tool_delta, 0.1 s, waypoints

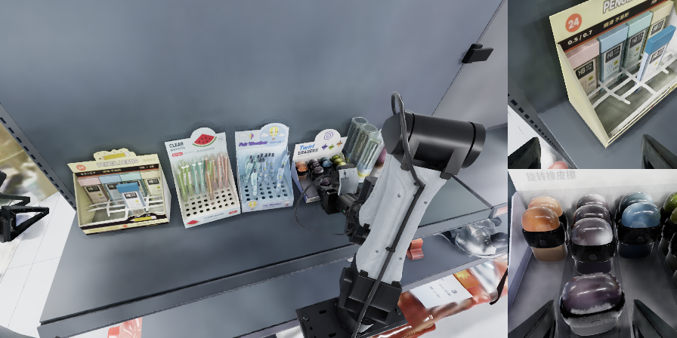R 222 541 479, -27 35 90, 96 5 27, 49. L -475 406 307, 37 54 76, 90 -1 -43, 66. Camera 562, 0 69 72, 100 0 0

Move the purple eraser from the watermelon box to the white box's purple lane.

R529500459499486499501 L500500500499500499499
